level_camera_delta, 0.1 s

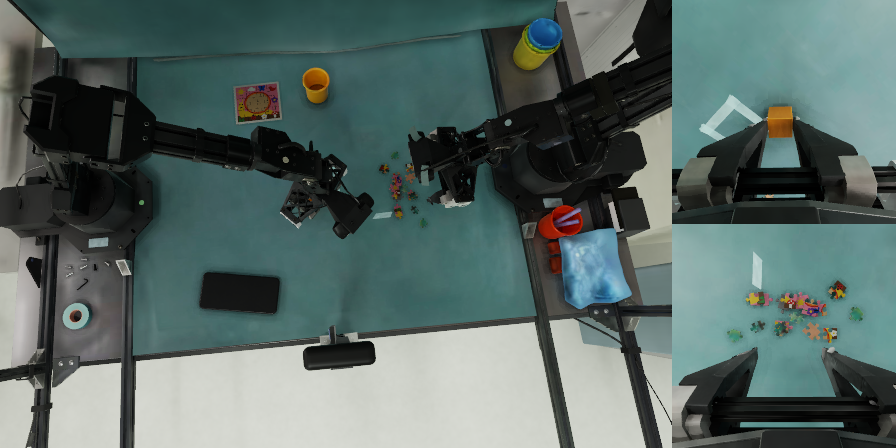R 186 805 265, -34 94 -6, -18 0 98, 66. L -51 832 233, -1 100 0, -64 -1 -76, 25. Camera 861, -1 98 21, 100 1 0

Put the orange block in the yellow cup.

R500500500 L501462505500499499491
